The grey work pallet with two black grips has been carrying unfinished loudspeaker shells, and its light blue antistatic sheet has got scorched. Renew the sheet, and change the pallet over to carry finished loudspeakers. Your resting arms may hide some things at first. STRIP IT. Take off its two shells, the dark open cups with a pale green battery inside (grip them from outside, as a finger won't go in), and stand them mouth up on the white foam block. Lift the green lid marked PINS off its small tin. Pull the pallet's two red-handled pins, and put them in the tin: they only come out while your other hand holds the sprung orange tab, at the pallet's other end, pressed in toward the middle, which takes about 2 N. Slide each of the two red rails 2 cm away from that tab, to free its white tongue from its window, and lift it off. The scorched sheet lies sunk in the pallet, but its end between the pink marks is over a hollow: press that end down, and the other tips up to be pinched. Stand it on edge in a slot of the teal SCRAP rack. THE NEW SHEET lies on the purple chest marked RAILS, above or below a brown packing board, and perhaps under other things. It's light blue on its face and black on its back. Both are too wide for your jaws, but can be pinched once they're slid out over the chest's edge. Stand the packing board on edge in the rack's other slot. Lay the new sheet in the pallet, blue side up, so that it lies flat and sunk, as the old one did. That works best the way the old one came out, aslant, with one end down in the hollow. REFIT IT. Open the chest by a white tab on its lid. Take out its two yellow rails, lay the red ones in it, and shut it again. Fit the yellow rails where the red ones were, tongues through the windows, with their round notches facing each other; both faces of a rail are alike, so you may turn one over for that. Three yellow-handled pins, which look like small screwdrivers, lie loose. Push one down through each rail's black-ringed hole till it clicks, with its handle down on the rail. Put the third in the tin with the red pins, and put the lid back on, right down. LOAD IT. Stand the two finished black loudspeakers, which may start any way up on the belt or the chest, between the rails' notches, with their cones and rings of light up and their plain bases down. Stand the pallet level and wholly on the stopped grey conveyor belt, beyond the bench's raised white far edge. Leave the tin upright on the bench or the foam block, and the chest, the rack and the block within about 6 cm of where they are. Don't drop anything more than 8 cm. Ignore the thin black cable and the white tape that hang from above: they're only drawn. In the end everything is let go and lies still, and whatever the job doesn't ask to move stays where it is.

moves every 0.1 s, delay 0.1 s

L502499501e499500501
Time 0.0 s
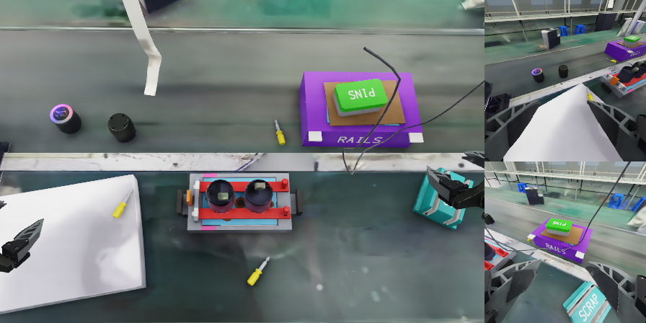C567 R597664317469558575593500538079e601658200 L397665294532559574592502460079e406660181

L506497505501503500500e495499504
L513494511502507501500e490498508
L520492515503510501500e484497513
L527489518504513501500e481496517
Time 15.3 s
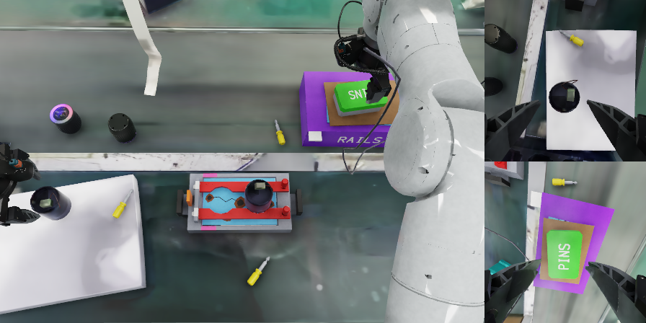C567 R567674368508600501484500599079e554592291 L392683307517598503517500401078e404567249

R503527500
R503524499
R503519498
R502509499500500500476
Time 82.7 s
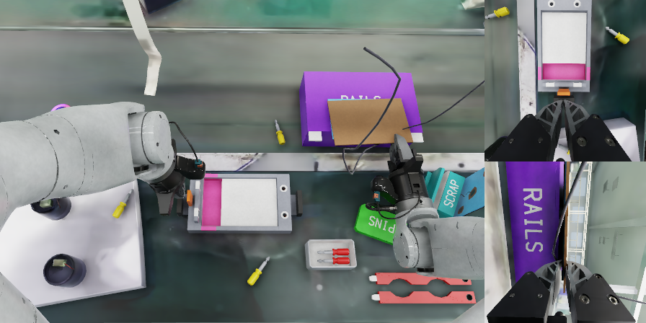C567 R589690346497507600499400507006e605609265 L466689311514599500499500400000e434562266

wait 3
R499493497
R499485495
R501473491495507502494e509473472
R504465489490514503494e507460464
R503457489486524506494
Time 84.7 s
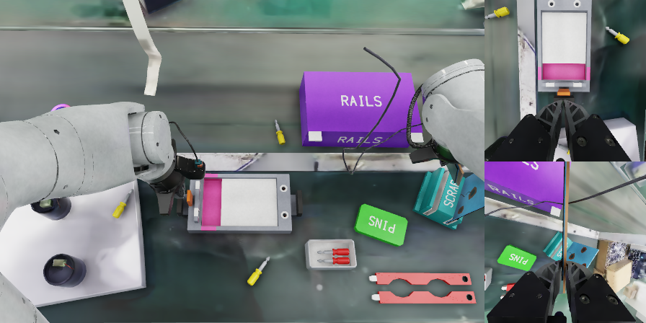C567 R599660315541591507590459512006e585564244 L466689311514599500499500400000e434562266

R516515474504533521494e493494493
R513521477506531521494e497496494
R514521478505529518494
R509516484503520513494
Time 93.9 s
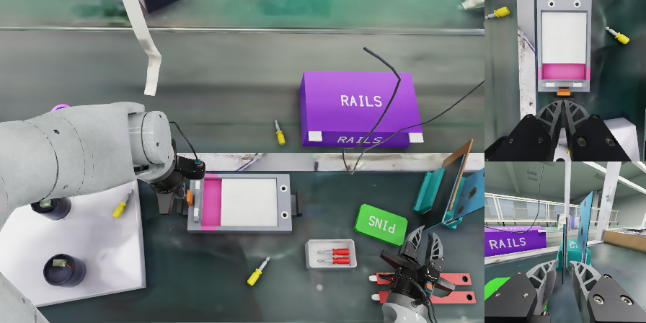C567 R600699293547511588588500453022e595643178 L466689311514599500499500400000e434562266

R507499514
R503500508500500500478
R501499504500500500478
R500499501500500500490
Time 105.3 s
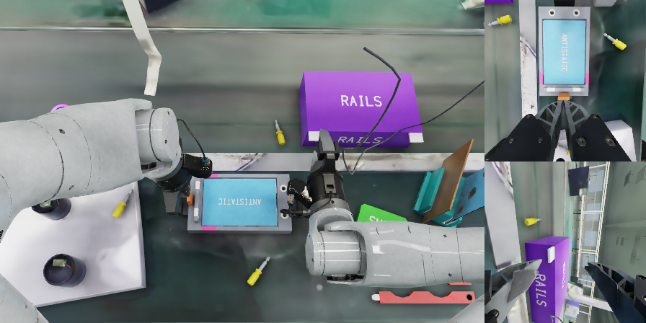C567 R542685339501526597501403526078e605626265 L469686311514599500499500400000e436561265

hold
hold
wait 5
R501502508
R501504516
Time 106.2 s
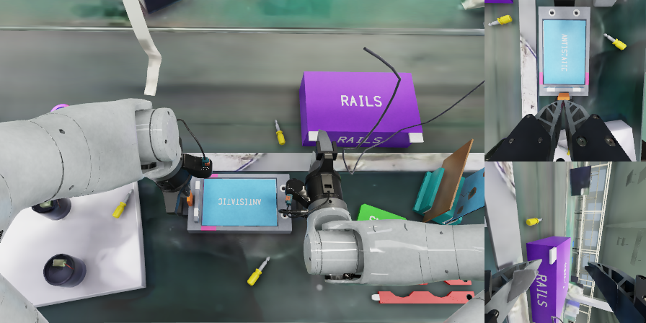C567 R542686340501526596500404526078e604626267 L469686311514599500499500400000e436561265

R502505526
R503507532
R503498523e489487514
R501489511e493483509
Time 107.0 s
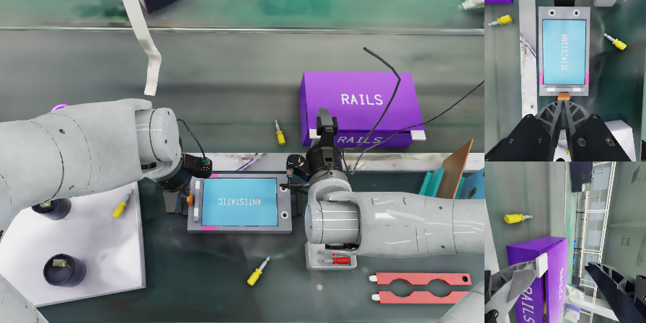C567 R543682352502531595500405531079e601615271 L469686311514599500499500400000e436561265

R500444521497499500500e495449490
R501443526498500500500
R501445532498500500500
R501449536498500500500
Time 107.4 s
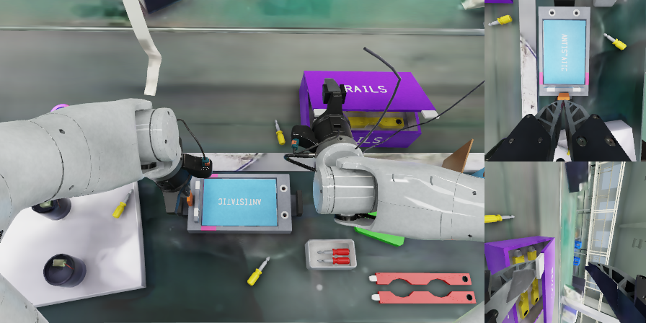C567 R543665358501540592501408540079e599598267 L469686311514599500499500400000e436561265

R502453541498500500500
R502458543498500500500e476468504
R503464546497500499500e473473509
R503469547497500499500
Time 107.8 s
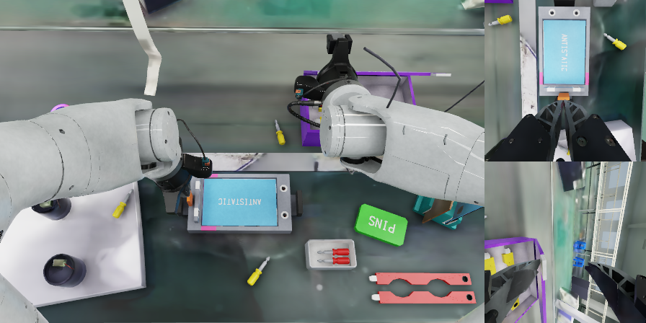C567 R543651374501547588501412547079e592586268 L469686311514599500499500400000e436561265

R504476550497501500500
R504482551496501500500
R503490546496500499500
R503494542497500499500
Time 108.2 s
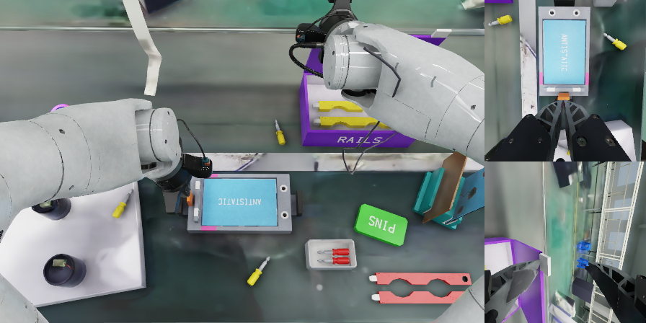C567 R543643392501554584501416554079e581582274 L469686311514599500499500400000e436561265

R502500536497501500500e481515523
R502502533497501500500e482518522
R501505526
R501505522498500500500
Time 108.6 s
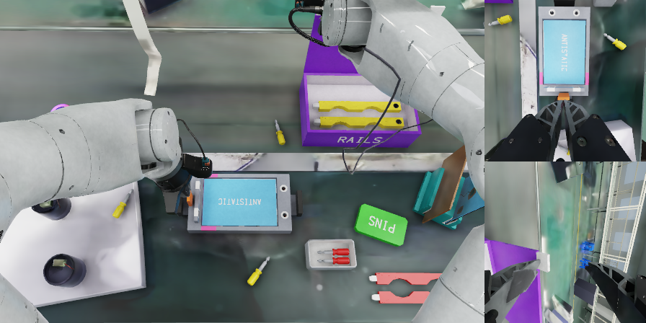C567 R544643406501558582501418558079e572586283 L469686311514599500499500400000e436561265

R500504512
R500502504
R499497494
R499492487
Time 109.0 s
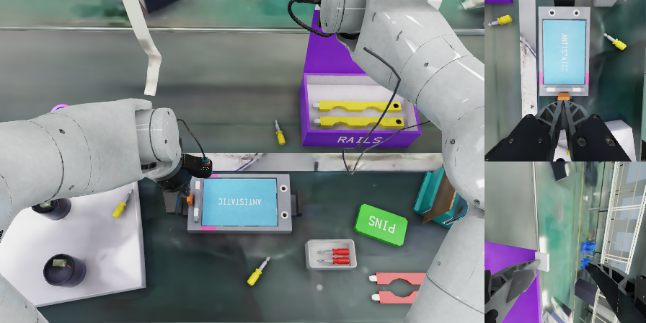C567 R544643410501559581501419559079e569588285 L469686311514599500499500400000e436561265

R503490472496500499460
R507492459492501499460
R516516457483503497468
R523541461475503495487
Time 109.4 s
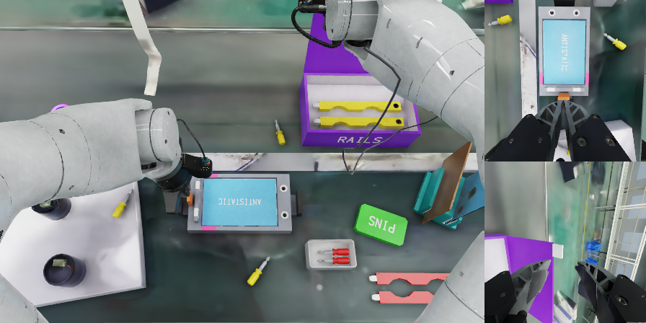C567 R546643398504567574500426567042e573583280 L469686311514599500499500400000e436561265

R527554463471504493500
R527554465472504493500e490516516
R526555465472504493500e490523519
R525557464471504494500
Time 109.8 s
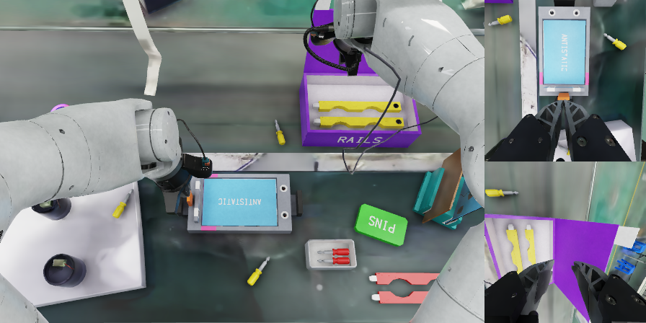C567 R557663382515590542498458591035e569585283 L469686311514599500499500400000e436561265

R523553467473503494500
R523549470475503494500
R517536479483503496500
R511525487490502497500
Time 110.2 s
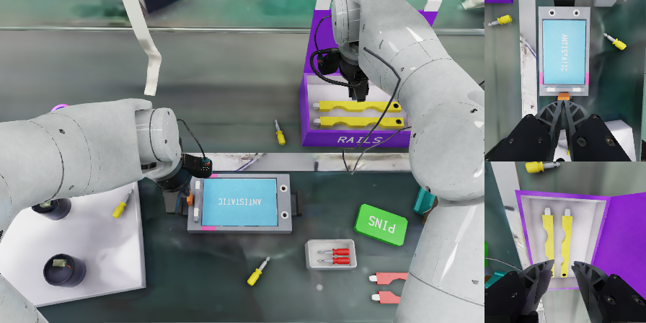C567 R566682369524597506500493600035e563596291 L469686311514599500499500400000e436561265

R505512493495501499500
R501505497
hold
hold
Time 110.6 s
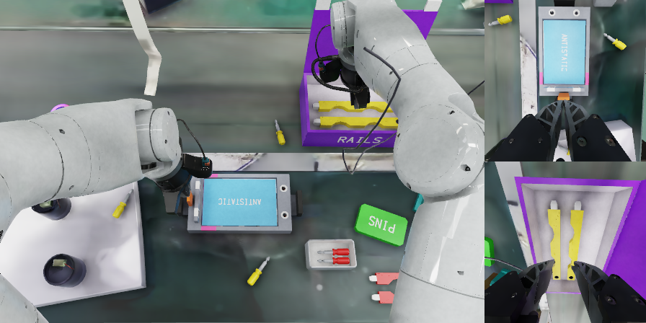C567 R568686367526597500502500600035e561601293 L469686311514599500499500400000e436561265

hold
R502504502501500504500
R503507505502499507500
R508513509505500514500
R508517513506500521500
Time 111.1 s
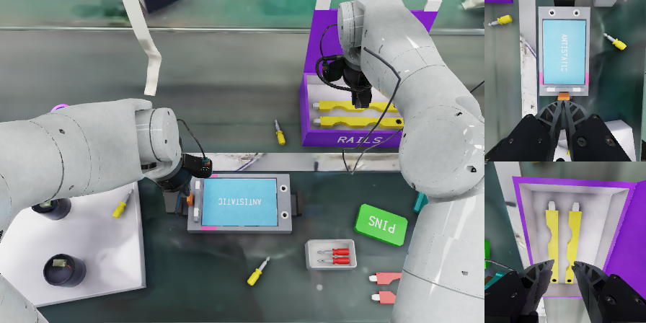C567 R568688369518598502500497600035e564602292 L469686311514599500499500400000e436561265

R511521509504501515500
R508524506502501507500
R501527503500500503500
R501528502
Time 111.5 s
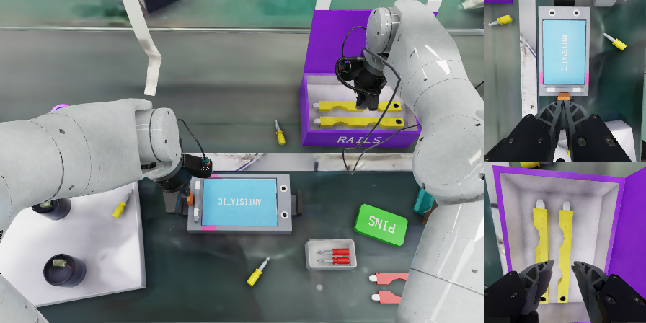C567 R571696372501600507501493600035e570609292 L469686311514599500499500400000e436561265

R499525501
R499520500
R499510500501500500477
R499504500500500500477
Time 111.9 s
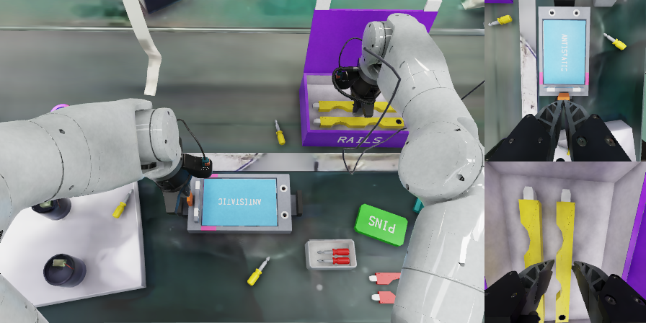C567 R571704373500600507501493600030e568615294 L469686311514599500499500400000e436561265

R501500500500500500487
R501500501500500500488
R500500500500500500488
hold
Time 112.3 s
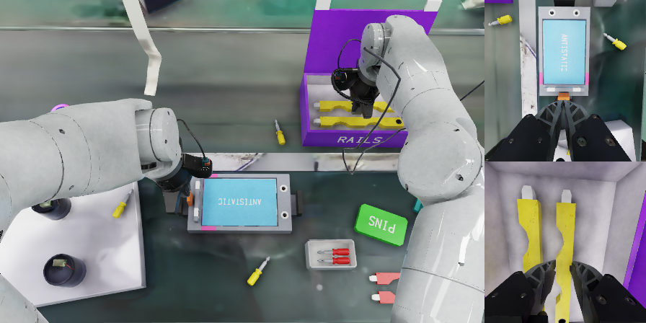C567 R571705373500600507501493600025e568615294 L469686311514599500499500400000e436561265

hold
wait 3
R500492500 L494498500
R500484500 L489497500500500499500
R500468500 L474494501500500496500
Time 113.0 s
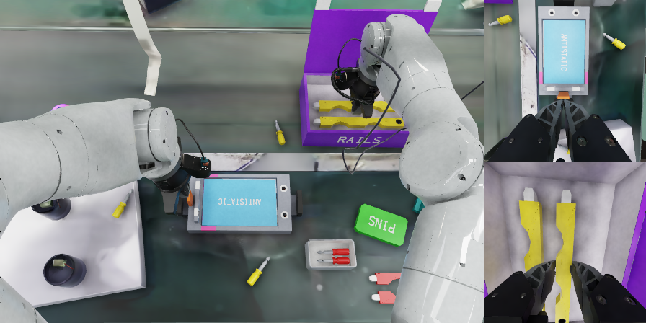C567 R571703373500600507501493600025e569614293 L468686311515599500499500400000e434561264

R500456500 L462491501500500494500
R482459487 L456490502500498494500
R465469473 L457490502500498494500
R450478461 L468493502500498496500
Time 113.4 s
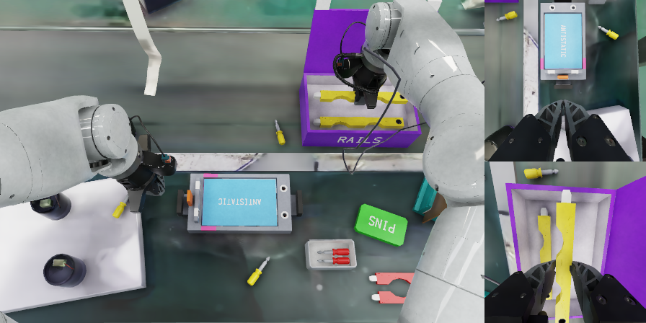C567 R566689369501600507503493600025e572603290 L454682310523597499498500400000e424560259

R447481459 L479495503500498498500
R444489456e514479482 L491497502
R444494456e512488487 L496499502
R442499455 L498500501
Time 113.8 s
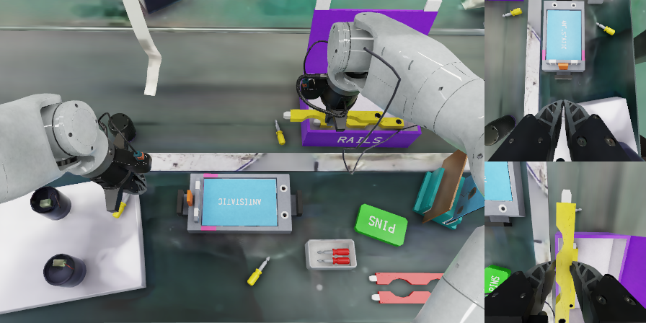C567 R546684352501600507503493600025e576590283 L448681310526597499499499400000e419561256

R442499455 L498500501
R444508456
R445516457
R450529458
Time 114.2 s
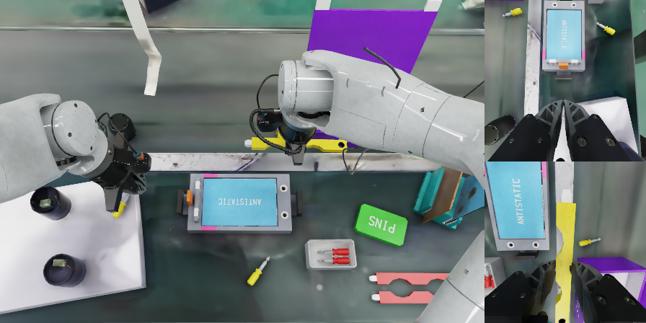C567 R524685334501600508503492600025e576589282 L447681311526597499499500400000e419561256

R454537461
R464536468
R472530474e481511513
R484523486e481500508
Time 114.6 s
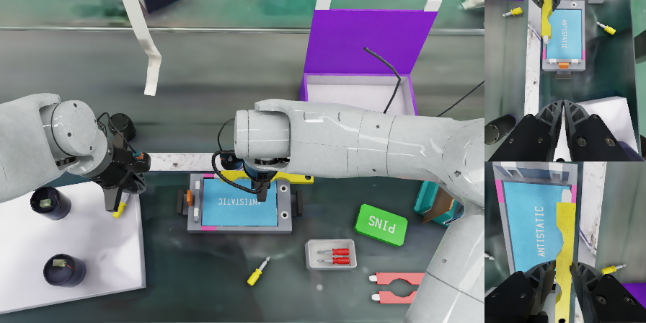C567 R508698321500600508502492600025e571597288 L447681311526597499499500400000e419561256

R493518495
R495510500
R493506499
R495503499e488490500
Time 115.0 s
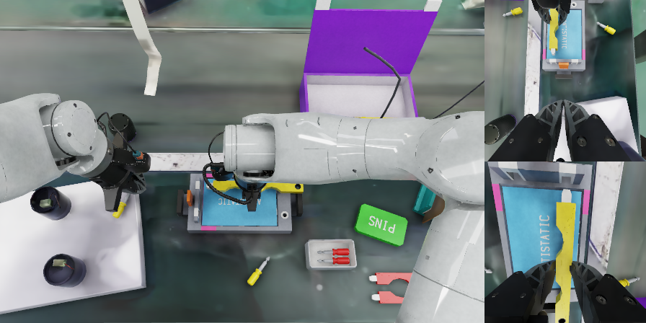C567 R504703319500600507501493600025e566598290 L447681311526597499499500400000e419561256

R498502499e490489499
R502499502
hold
hold
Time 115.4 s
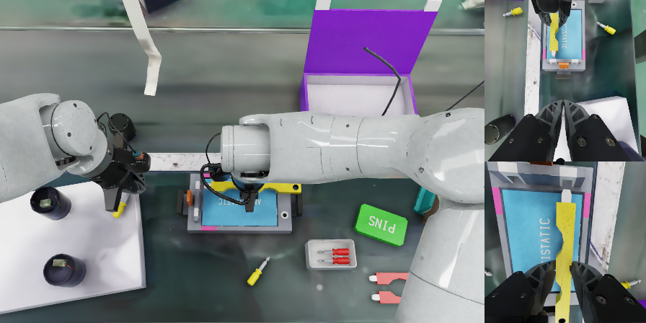C567 R503704319500600507501493600025e563596291 L447681311526597499499500400000e419561256

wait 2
R499502500499499499490
R499504502498499498490
R496503503
R493502502e479486499
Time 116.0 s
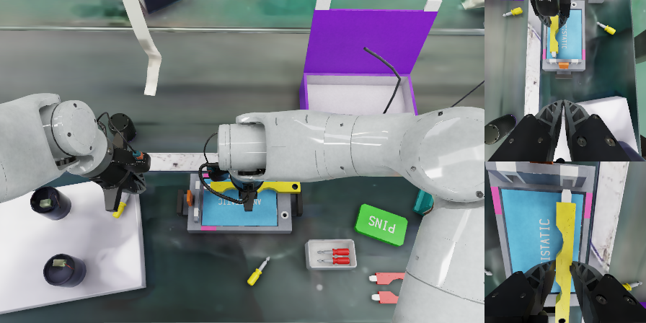C567 R503705319502600505500495600025e560595291 L447681311526597500499500400000e419561256

R492500500e477483498
R494498503
R493499502501500501490
R490499502500500503490
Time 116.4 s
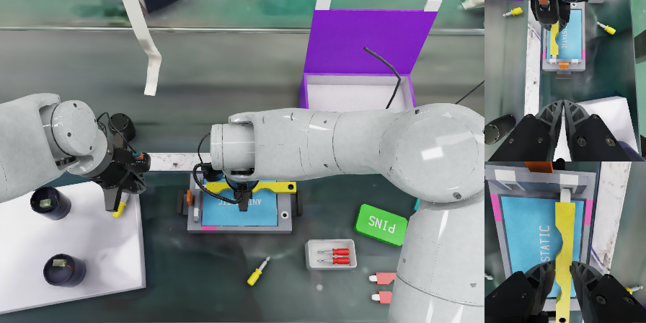C567 R501705319503600505501495600024e554591291 L447681311526597500499500400000e419561256

R488499502e485490497
R487499502e481488497
R497499501
hold
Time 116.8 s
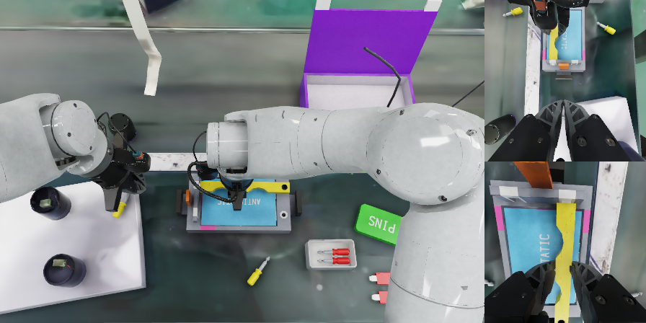C567 R497705319500600504501496600024e550589290 L447681311526597500499500400000e419561256

hold
hold
R498500501499499500490
R497499501497499500490
R498500501
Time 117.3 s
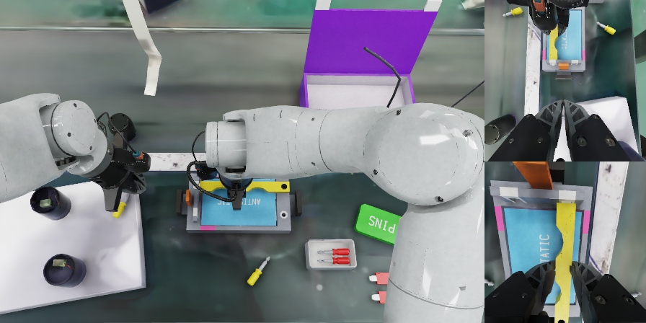C567 R497705319500600503500497600024e549589290 L447681311526597500499500400000e419561256

Re494498499
Re495498499
hold
hold
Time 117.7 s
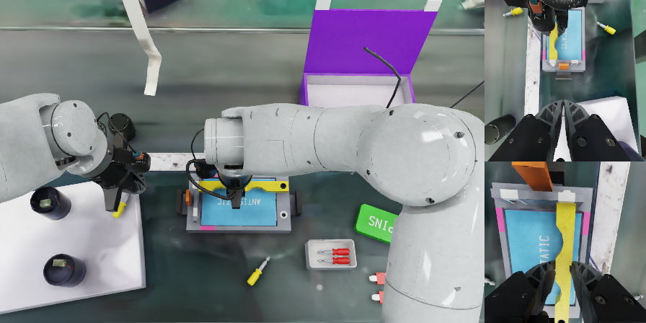C567 R496705319500600502500498600024e547589290 L447681311526597500499500400000e419561256

hold
R499500500499500500514
R499500500499500500509
R500500500500500500506
